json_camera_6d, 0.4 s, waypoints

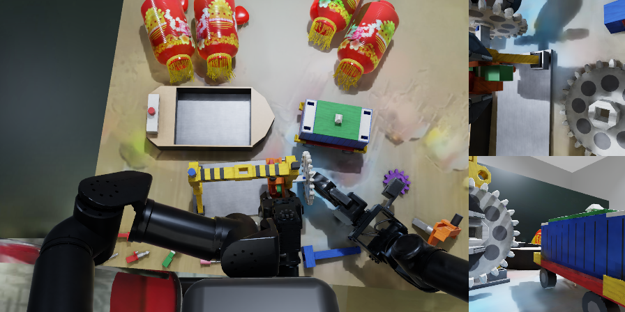R 192 59 1100, -75 -64 16, 1 22 98, 30. L 97 92 1059, -1 -29 96, -100 7 1, 36. Camera 1162, 0 -24 -97
{"right": {"position": [0.192, 0.059, 1.100], "rotation": [0.662, -0.733, 0.159, 0.012, 0.221, 0.975], "gripper": 0.030}, "left": {"position": [0.097, 0.092, 1.059], "rotation": [0.072, 0.955, 0.288, -0.997, 0.071, 0.012], "gripper": 0.036}}

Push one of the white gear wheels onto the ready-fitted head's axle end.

{"right": {"position": [0.188, 0.059, 1.100], "rotation": [0.660, -0.734, 0.159, 0.012, 0.222, 0.975], "gripper": 0.000}, "left": {"position": [0.097, 0.092, 1.059], "rotation": [0.072, 0.955, 0.288, -0.997, 0.072, 0.013], "gripper": 0.000}}
